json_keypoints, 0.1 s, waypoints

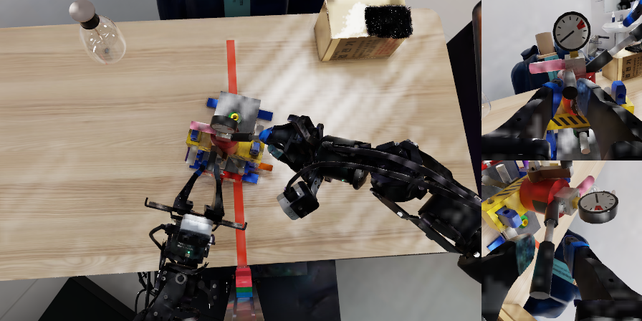R 297 -53 237, 40 72 -56, 34 45 83, 25. L 269 40 210, 94 -31 17, -28 -94 -18, 12. Camera 154 1 750, 22 -2 -98, -5 -100 1
{"right": {"points": [248.8, -139.4, 304.0, 289.5, -62.5, 218.4, 304.8, -42.6, 255.2]}, "left": {"points": [156.3, 77.2, 190.1, 264.3, 25.1, 207.3, 273.2, 55.7, 213.1]}}

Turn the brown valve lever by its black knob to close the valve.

{"right": {"points": [248.4, -139.6, 304.7, 289.3, -63.6, 218.2, 305.0, -43.0, 255.8]}, "left": {"points": [154.6, 72.1, 188.7, 263.7, 24.3, 206.1, 269.6, 43.1, 209.6]}}
